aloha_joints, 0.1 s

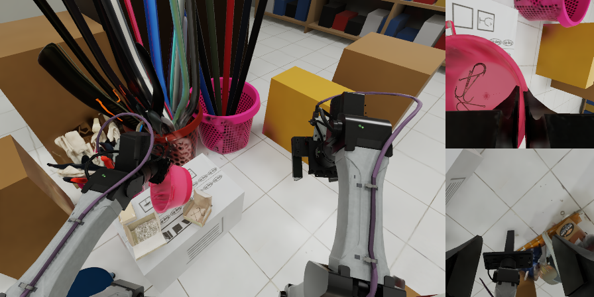R joints -11 85 111 -87 -4 -9, 271 -266 313, 48 -2 -88, -3 -100 1, 87. L joints -12 66 67 -38 -11 -73, 339 145 265, 80 2 -60, 55 -41 73, 4. Camera -96 -39 796, 69 3 -72, 3 -100 0
[-0.218, 1.153, 1.162, -0.662, -0.193, -1.274, 0.05, -0.197, 1.477, 1.929, -1.525, -0.078, -0.155, 1.00]

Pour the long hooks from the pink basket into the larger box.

[-0.218, 1.152, 1.162, -0.660, -0.189, -1.277, 0.00, -0.197, 1.477, 1.929, -1.525, -0.078, -0.155, 1.00]
